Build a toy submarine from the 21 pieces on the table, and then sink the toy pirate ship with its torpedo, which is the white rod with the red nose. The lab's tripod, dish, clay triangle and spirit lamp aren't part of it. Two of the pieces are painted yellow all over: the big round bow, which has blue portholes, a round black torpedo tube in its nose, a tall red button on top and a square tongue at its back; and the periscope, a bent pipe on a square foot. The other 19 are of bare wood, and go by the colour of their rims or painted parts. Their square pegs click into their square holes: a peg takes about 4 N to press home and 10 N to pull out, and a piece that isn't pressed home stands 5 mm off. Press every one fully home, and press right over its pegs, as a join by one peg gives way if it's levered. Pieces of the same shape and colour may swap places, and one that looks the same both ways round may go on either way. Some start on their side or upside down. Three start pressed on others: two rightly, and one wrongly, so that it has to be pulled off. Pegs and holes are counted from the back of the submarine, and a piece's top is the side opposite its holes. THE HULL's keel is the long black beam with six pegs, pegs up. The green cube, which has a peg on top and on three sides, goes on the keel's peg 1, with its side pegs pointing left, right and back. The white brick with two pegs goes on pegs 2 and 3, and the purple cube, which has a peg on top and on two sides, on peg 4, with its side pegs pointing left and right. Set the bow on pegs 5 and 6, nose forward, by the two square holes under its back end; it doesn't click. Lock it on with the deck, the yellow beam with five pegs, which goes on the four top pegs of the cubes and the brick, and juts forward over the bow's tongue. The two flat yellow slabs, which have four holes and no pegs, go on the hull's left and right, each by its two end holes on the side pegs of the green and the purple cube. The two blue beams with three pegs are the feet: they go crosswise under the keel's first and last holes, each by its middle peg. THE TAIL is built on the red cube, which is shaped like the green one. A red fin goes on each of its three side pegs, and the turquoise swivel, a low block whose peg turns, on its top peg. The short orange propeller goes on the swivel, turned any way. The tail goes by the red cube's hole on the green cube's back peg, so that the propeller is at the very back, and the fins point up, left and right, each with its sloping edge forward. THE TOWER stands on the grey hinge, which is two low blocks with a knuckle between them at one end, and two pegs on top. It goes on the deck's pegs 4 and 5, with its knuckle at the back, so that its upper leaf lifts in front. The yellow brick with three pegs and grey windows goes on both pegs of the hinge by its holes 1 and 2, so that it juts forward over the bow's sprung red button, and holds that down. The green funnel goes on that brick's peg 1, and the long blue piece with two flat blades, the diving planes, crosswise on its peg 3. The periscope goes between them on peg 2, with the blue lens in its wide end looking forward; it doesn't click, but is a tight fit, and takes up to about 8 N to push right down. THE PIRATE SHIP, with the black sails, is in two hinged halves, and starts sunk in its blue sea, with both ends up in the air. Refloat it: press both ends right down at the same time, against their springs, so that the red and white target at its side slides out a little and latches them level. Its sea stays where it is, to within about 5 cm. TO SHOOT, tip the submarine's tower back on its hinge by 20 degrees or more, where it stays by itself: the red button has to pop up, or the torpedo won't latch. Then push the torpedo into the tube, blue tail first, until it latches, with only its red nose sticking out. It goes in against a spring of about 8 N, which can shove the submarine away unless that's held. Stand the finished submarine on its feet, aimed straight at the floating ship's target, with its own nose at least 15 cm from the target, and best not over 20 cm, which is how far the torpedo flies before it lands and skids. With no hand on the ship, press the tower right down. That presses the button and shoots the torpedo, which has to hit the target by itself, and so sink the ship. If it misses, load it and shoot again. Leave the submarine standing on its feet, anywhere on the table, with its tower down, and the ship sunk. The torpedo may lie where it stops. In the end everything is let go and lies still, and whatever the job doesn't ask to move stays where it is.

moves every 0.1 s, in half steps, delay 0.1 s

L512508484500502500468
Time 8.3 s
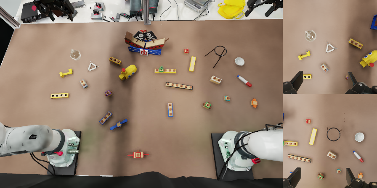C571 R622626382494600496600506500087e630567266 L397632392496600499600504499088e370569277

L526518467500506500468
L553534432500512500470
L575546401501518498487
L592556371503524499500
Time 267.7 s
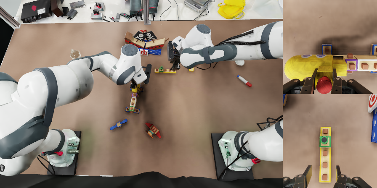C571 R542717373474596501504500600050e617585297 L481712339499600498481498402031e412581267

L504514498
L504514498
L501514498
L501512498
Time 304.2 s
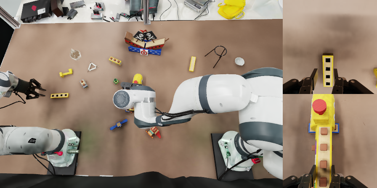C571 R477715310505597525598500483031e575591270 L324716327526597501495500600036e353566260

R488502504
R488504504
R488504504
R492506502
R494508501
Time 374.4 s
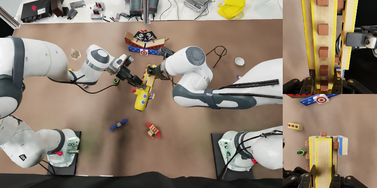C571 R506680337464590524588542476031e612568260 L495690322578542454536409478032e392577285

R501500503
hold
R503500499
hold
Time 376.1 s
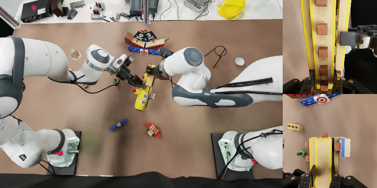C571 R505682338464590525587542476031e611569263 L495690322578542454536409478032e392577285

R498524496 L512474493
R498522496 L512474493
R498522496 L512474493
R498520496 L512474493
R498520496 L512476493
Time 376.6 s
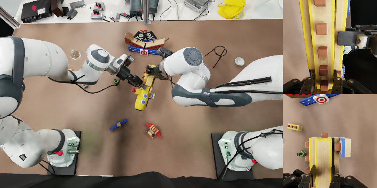C571 R505682339464590525587542476031e611569263 L496689322578542454536409478032e392577285

R497520493 L509478494
R497520493 L509480494
R497520493 L509480494
R497524493 L513474491503504495490
R496526495 L515470491503504495490
R495530497 L518466490506506494490
R495532497 L520460487507506493490
R495534497494500498490 L520460487507506493490
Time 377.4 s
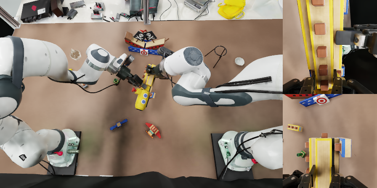C571 R505682339464590525587542476031e611569263 L496689323578542454536409477032e392576285

R494536494493500500490 L521460485507506493490
R495536492493500500490 L520462484504506493490
R494536491493498500490 L521464482504506493490
R494536491493498500490 L521464482504506493490
R494536491493498500490 L521464482504506493490
R494536491493498500490 L521464482504506493490
R494536491493498500490 L521464482504506493490
R494536491493498500490 L521464482504506493490
R494536491493498500490 L521464482504506493490
R494536491493498500490 L520464484504506493490
R495530492 L516472486503504495490
R497524493496500500490 L512478489503504495490
R497518493 L509484489502502497490
R497518493 L509484489
R498514496 L505490492
R499508497498500499490 L503494492501502498490
R499504497 L500500496500500500490
R501500498 L498504496
L498504496
L498504496
L498504496
L498504496
L498504496
L498504496
L498504496
L498504496
R501500498500500500518 L498504496
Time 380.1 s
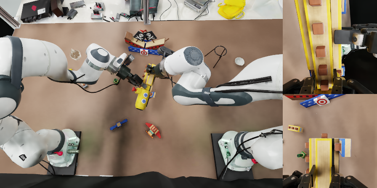C571 R505682340464590526587542476031e611569263 L496688323578542454536409477032e392576285

R501500498500500500518 L498504496
R501500498500500500518 L498504496
R499500497500500500512 L497504498
R499500494 L494506506
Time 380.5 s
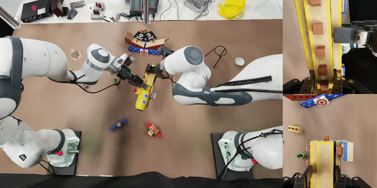C571 R505682340464590526587542476049e611569263 L497688321578542453535409476032e392576285

R497500493 L491506511
R499500494 L491506511
L491506511
L492506509
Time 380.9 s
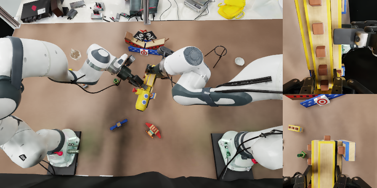C571 R505682340464590526587542476049e611569263 L497688321578542453535409476032e392576285

L494504506
L498502503
hold
hold
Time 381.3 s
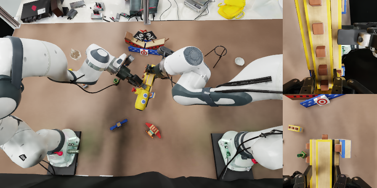C571 R505682340464590526587542476049e611569263 L496689322578542454536409477032e392576285

R509482494
R516464489
R543438470
R567416455501500498500
R607446429497504493500
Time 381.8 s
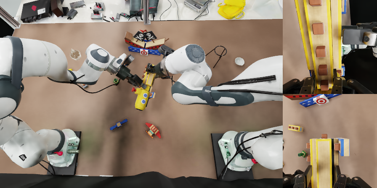C571 R506679339463590523587543474049e613568260 L496689322578542454536409477032e392576285

R643488411495510490500
R659540400493516486500
R662574399489520484500
R633592388486524481500 L497504501513504499490
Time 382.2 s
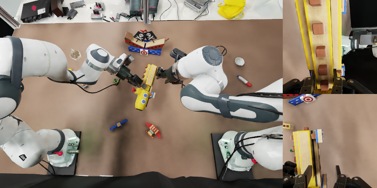C571 R519676329466592520587539468049e619565245 L496689322578542454536409477032e392576285

R604598379483526482500 L493510503525508497490
R546592365483530482500 L488516504544516497490
R502586359483530482500 L483520504557524496490
R459574360484530480500 L481520500565532499490
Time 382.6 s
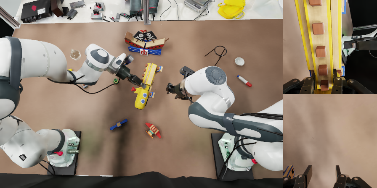C571 R534693309479597513584525453049e622565237 L495690325578547458532413463032e391576284

R435570368485530479500 L478520498568536498490
R419568382485528479500 L478518498568540501490
R408568391484526480500 L479518499568542501490
R406564406483522486500 L479518499567544503490
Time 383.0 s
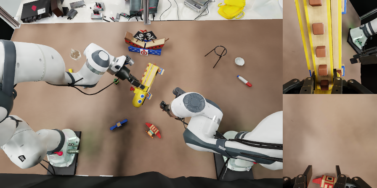C571 R526702286491599510578513439049e616566239 L493693326573559465522431431032e391574280

R407562415481520488500 L481516500566544504490
R419554427481516493500 L481516500565548506490
R429548433484512495500 L482516503564548508490
R442538446489508495500 L483514504563552509490
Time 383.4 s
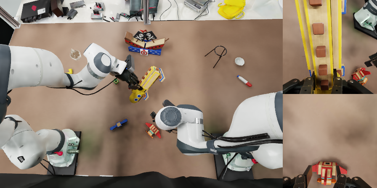C571 R516709273498600505573505432049e608568255 L491695327567569471508455411032e390572277

R456528458495504497500 L483514504563552509490
R470516476 L485514505560554510490
R481506493 L485512505559556512490
R491502504 L485512505557558515490
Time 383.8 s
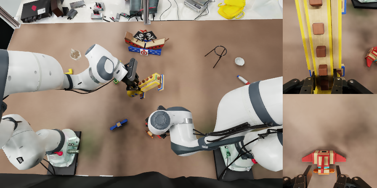C571 R509714265500600498570499429049e601573266 L489698327558579479485485402032e390571274

R495500508 L487512506556558517490
R495500508 L487512506553560517490
R494500506 L488512507551560516490
R495500504 L488512507550562518490
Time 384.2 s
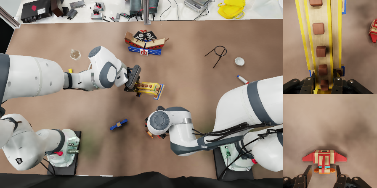C571 R509714265500600499570499429049e600573266 L487700328546588488455512412032e390571272

L489512510549564520490
L489512510547564523490
L489510510544564524490
L490512512542566524490
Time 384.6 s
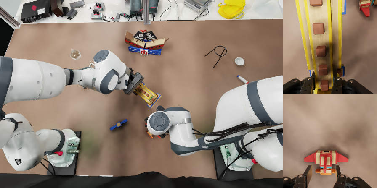C571 R508714266500600500570500429049e600573267 L485702329536593496431523431032e391571271

L489514514540566526490
L489516517539566528490
L491520518537566528490
L491524518534566532490
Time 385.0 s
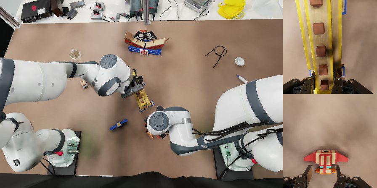C571 R508714266500600500570500429049e600573267 L483703329524597505410524463032e392571270

L491528518531568534490
L491534518528568537490
L493536522525566539490
L500550526520552532490
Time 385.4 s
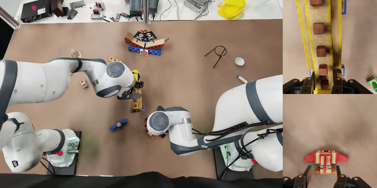C571 R508714266500600500570500429049e600573267 L480706329511598516401511501032e393571270

L505562529514538526490
L508566531511524516490
L511568531509516513490
L516548531507512507490
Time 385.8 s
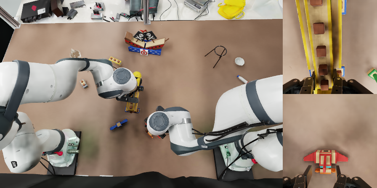C571 R508714265500600500570500429049e600573267 L478713329504598519402501518032e397573272

L518532528507508504490
L518516528507508504490
L517508525508506503490
L514506526508506503490
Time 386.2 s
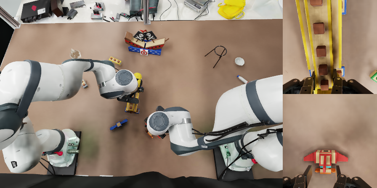C571 R508714265500600500570500429049e600573267 L478717329503598519402499519032e400575274

L514508523508506503490
L513508520505504503490
L510510514
L507508507
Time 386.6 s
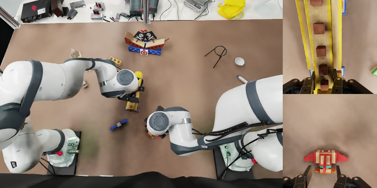C571 R508714265500600500570500429049e600573267 L479717332503598521403498522032e401576274

L502506501
L498500499
L497496498
L497494498
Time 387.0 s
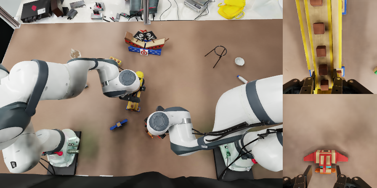C571 R508714265500600500570500429049e600573267 L481719333502598522403497523032e403577275

L496494500
L496494500
L494494498
L494500498
L495504497
L494508498
L494512498
L494518498
L495522497497500501490
L495524497
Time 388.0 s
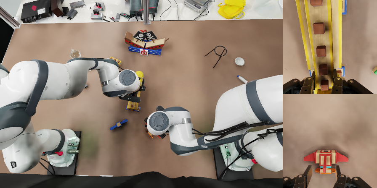C571 R508714266500600500570500429049e600573267 L480719333502597522402497522032e403577275

L497524498
L499522497
L501520498
L503518499
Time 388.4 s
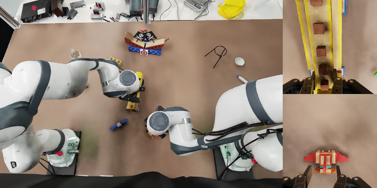C571 R508714266500600500570500429049e600573267 L480720333501598522403496522032e404578275

L503518499
L504518500
L504516500
L504514500
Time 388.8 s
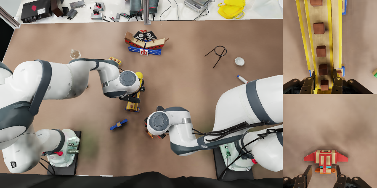C571 R508714266500600500570500429049e600573267 L479721332501598522403496522032e404578276

L504514500
L504512500
L503512502
L501510503
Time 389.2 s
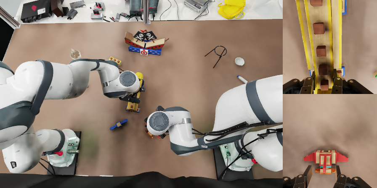C571 R508714266500600500570500429049e600573267 L480722332502598521403497522032e405579276

L501504503
hold
hold
hold
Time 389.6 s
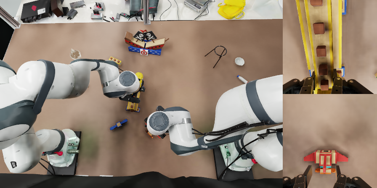C571 R508714266500600500570500429049e600573267 L480723333502598521402497522032e405579276

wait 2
R500486500501500498538
R500472500501500498538 L501496498
R500478500500500500537 L501496498500500500518
R498488499500500500524 L501496498500500500518
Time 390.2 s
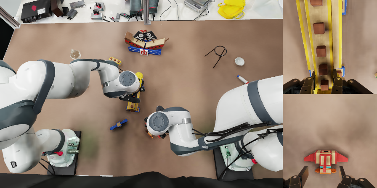C571 R508713266500600501570500429069e601573266 L480723333502598521402497522032e405579276

R499506497497500501512 L501496498500500500518
R502520494 L499498497499500502511
R502520494 L492482490
R500520493 L489462484
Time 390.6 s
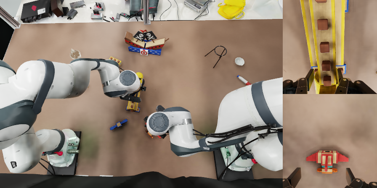C571 R508712266500600502570501429087e601572265 L481722334503598522402498522050e405579276

R498516492 L486418477
R495516490 L484378473
R495516490 L463354498496488500500
R495516490 L443344523492476497500
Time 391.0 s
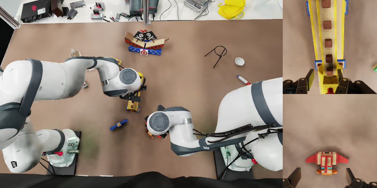C571 R509712267501600502570501429087e601572265 L482712333503597522402498521050e400575274

R495514490 L414378568488454492500
R492512490 L395418601485438490500
R493508493 L391460623480422490500
R495504497 L396488633480412490500
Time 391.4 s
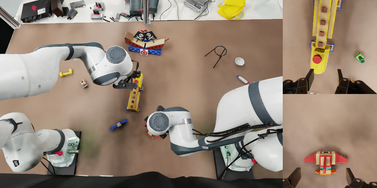C571 R509714266501600501570500429087e600573266 L472692344503598519400503498050e388569269

L409500632479406492500
R496498502 L422504630479404492500
R498496503 L430506631478406493500
R498496503 L433506635479406496500
